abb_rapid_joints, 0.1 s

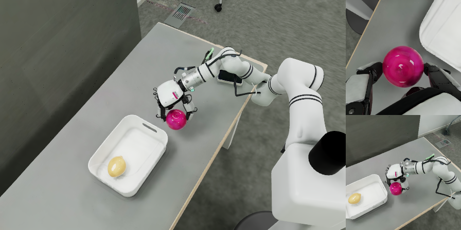R joints 15 -62 -78 115 53 -73 -11, 330 169 124, -19 10 -98, 81 57 -10, 73, tips 37 22 149, 37 121 157, 9 70 85, -9 71 80, -29 73 76. Camera -12 687 1143, 30 -43 -85, -83 -56 0
MoveAbsJ [14.8,-61.5,-78.4,115.2,53.3,-72.9,-10.9], vmax, fine, tool0;
g_MoveTo 72.8;
Set_thumb [37.2,22.5,148.9];
Set_index [37.2,121.4,156.9];
Set_middle [9.5,70.2,85.2];
Set_ring [-8.9,70.6,80.2];
Set_little [-29.1,73.4,76.5];

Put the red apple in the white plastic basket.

MoveAbsJ [27.8,-62.7,-85.6,114.1,48.4,-78.7,-4.2], vmax, fine, tool0;
g_MoveTo 30.3;
Set_thumb [37.2,21.8,148.8];
